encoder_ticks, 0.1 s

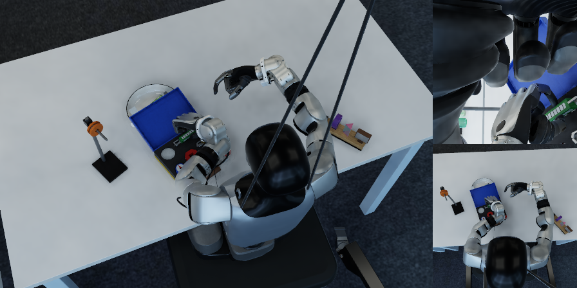R joints -65 -28 43 54 35 5 66, 346 -7 214, -60 78 15, 74 62 -27, 43, tips -38 67 132, -37 123 131, -32 75 77, -47 78 73, -57 80 60. L joints -40 8 -56 24 94 72 -75, 352 102 52, 4 1 -100, 90 44 4, 15, tips 14 81 129, 12 110 128, 14 82 77, 29 84 75, 42 84 66. Camera -418 243 1305, 49 -14 -86, -28 -96 0
1313,1724,2536,2665,2448,2102,2800,43,-38,67,132,-37,123,131,-32,75,77,-47,78,73,-57,80,60,1596,2143,1406,2325,3117,2867,1192,15,14,81,129,12,110,128,14,82,77,29,84,75,42,84,66

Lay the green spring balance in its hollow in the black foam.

1313,1724,2536,2665,2448,2102,2800,45,-38,67,132,-37,123,131,-32,75,77,-47,78,73,-57,80,60,1588,2140,1403,2329,3130,2869,1187,0,14,81,129,12,110,128,14,82,77,29,84,75,42,84,66
